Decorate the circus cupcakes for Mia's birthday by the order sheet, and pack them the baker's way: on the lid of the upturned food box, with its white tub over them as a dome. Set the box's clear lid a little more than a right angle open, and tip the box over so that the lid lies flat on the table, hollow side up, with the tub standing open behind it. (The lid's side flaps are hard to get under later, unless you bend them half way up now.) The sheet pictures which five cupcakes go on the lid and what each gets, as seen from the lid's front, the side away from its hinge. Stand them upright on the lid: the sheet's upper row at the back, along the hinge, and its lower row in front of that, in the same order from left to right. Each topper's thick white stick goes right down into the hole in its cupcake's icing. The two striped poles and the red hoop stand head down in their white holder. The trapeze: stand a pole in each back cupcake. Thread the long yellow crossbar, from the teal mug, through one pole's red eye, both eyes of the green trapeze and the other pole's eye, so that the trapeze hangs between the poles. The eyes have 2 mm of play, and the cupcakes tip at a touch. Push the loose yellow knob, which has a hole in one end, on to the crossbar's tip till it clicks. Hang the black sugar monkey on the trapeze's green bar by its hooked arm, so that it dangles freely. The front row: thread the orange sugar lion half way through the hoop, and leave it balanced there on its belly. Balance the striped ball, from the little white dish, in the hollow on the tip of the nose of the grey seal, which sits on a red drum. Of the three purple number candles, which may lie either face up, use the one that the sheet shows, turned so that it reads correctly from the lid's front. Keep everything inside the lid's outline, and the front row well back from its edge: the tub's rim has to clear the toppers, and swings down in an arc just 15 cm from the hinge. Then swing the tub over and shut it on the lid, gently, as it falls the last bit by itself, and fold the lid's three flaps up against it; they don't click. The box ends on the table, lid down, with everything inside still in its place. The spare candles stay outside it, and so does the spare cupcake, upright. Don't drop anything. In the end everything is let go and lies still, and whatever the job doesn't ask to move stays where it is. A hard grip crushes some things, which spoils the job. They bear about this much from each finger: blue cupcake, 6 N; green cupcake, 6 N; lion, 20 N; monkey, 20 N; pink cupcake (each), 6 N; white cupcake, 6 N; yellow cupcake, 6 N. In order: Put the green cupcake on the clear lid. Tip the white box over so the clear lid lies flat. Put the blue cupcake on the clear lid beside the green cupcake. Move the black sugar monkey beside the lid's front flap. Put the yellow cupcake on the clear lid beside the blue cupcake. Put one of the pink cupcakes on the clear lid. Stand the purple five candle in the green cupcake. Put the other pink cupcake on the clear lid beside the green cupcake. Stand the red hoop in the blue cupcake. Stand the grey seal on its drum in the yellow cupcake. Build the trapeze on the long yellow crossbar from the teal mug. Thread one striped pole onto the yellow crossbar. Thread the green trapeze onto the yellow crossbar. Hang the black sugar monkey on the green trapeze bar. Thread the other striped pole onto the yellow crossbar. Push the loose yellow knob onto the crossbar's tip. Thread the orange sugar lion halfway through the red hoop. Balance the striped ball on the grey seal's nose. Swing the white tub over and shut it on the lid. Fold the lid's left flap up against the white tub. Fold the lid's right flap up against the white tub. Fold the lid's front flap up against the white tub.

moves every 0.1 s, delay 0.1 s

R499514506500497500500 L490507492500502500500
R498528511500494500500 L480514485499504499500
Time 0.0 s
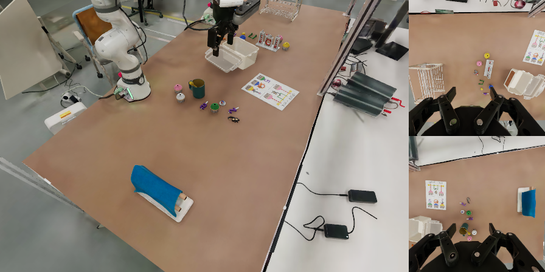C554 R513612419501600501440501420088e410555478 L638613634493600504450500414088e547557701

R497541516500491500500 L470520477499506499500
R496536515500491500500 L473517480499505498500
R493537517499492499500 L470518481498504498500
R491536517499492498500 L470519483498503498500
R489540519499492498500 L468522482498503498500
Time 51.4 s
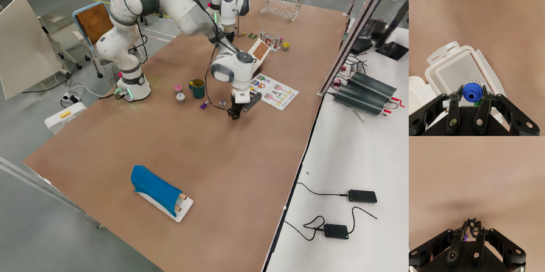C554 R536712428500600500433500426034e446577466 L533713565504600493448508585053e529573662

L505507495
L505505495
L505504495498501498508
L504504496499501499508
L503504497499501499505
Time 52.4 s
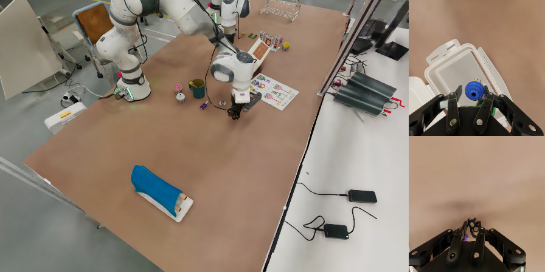C554 R536712428500600500433500426034e446577466 L535715564505600492449510586061e530574661

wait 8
R498484519 L501485501
R496469537 L501470501
R493464549500496500500 L504458503
R489462555500491500500 L508449507
R485466554501488501500 L510445511
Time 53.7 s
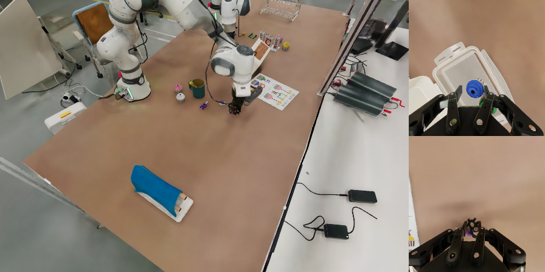C554 R537707436501600499434500425034e444574469 L535710562506599490449511585061e529572663

R484476539501490502500 L508457513
R483481536501488502500 L511461517502501502500
R484484536501486502500 L514463520503502503500
R485484541501483502500 L518461523503502504500
R487485535501485502500 L515466521502502504500
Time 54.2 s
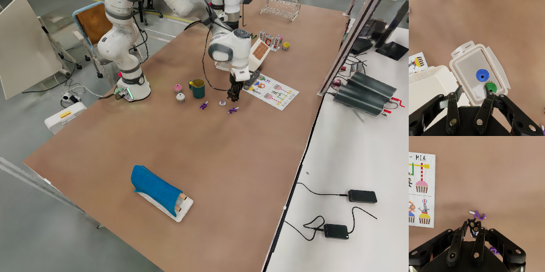C554 R535700451502600499444500417034e438568475 L542695562508599491448512584061e530566670

R487485538501484502500 L518466523502503504500
R486484540501483502500 L520468525502503504500
R486484545501481502500 L524467527503503504500
R487486537501484502500 L519473525503503504500
R487486538501484502500 L521475525502503504500
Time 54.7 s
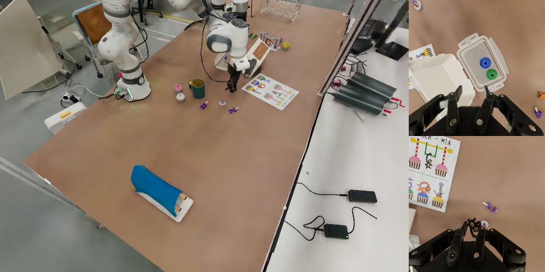C554 R534696466502600499459500409034e434565480 L553683566508599492447511584061e532562677

R487487539500483502500 L524477525502503504500
R486487543500482502500 L528477526502503504500
R487488537500485502500 L523480524502503504500
R487488538500485502500 L526482525502503504500
R487489539500484502500 L528483525502503504500
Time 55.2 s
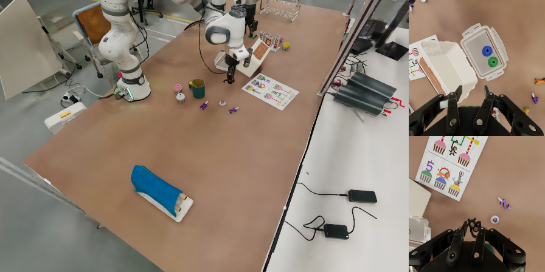C554 R532694481502600499475500403034e431562484 L565676571507599493447510584061e533560682

R488489543500483502500 L532483525502503504500
R489490535500485502500 L526486522502503504500
R489490537500485502500 L527488521502503504500
R489491537500485502500 L529489520502503505500
R488491542500484502500 L533490521502503505500
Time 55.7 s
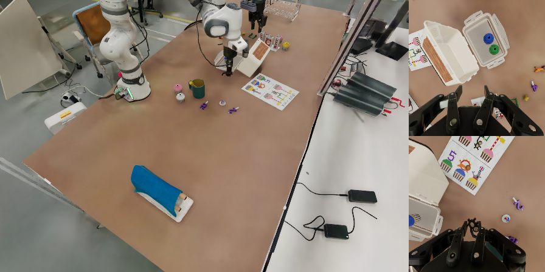C554 R530692496502600500490500400034e429561487 L578672577507600495446508584061e536559685

R489492535500486502500 L527491518501503505500
R489492536500485502500 L528494518501503504506
R489492537500485502500 L529497518501503504506
R489492542500484502500 L533499518501503505500
R491493535500486502500 L527499515501503505500
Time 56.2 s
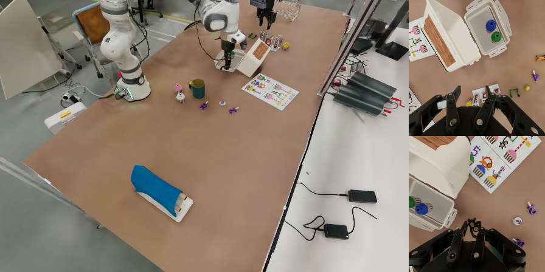C554 R528692511502600500505500400034e428561491 L593670583507600496446507584067e539559686

R491493536500486502500 L529503514501503505500
R492494537500485502500 L530506513501503505500
R493494542500483502500 L534509514501504505500
R495494535500486502500 L528508511501504505500
R496496538500486502500 L529511512501503505500
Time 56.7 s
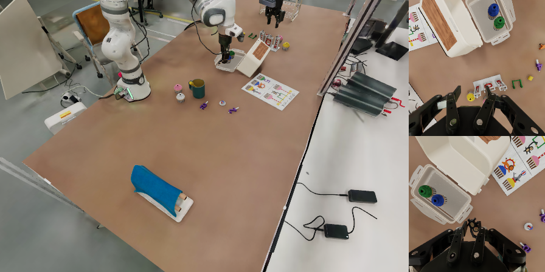C554 R524691526502600500520500402034e428561494 L607672589506600497446506584067e543560686

R498497540500485502500 L530513511501503505500
R498499545500483502500 L533515512501503505500
R500500538500486503500 L526513510501503505500
R500502540500485503500 L527517509500503505500
R501503541500485503500 L527520509500503505500
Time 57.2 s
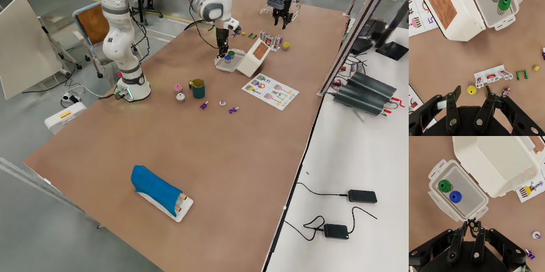C554 R522691541503600500535499406034e429562497 L620676594505600499445504584067e548563683

R501504546500483503500 L530524510500503505500
R501503540501486503500 L525520507500503505500
R501503541501485503500 L525525506499503505500
R501504542501484503500 L525528504499503504500
R501505546500482503500 L527533505499503504500
